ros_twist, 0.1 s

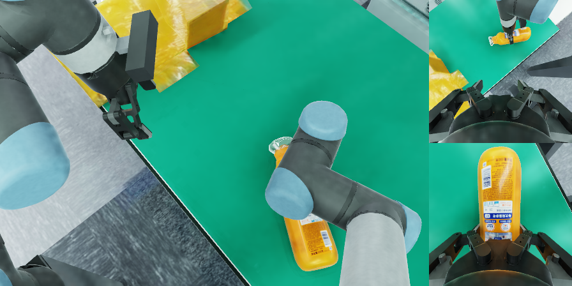R 545 0 17, -13 -18 -97, -83 55 0, 80. L 387 267 308, 20 -22 -95, -71 -71 2, 85. Camera 249 -26 841, 30 30 -91, 71 -71 0

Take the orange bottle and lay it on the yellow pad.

right_twist: {linear: {x: 0.002, y: 0.026, z: 0.164}, angular: {x: 0.32, y: -0.01, z: 0.17}}
right_gripper: {position: 0.041}
left_twist: {linear: {x: 0.064, y: 0.025, z: -0.013}, angular: {x: -0.25, y: -0.17, z: -0.02}}
left_gripper: {position: 0.085}
